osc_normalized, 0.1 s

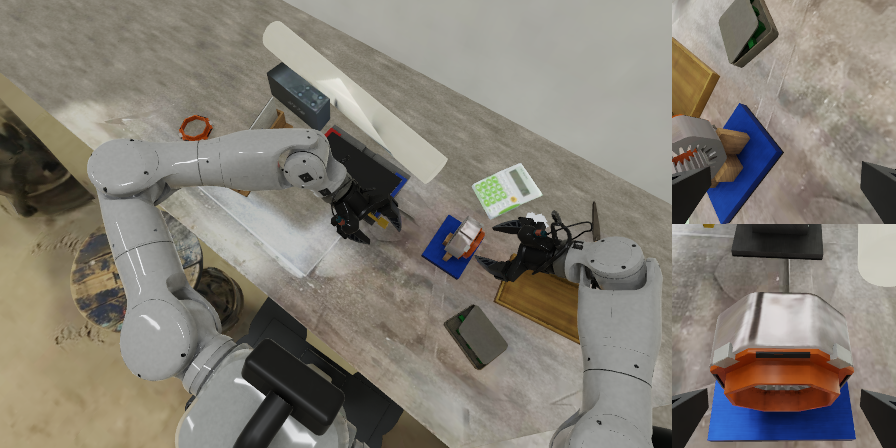R 526 -181 136, 3 68 -73, 100 -3 1, 84. L 400 42 151, 6 -71 -70, -57 56 -61, 89. Camera 119 -26 954, 28 20 -94, 57 -82 0

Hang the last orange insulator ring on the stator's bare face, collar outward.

[0.000, 0.000, 0.000, 0.000, 0.000, 0.000, -0.86, 0.216, 0.165, 0.046, 0.077, -0.133, 0.067, -1.00]
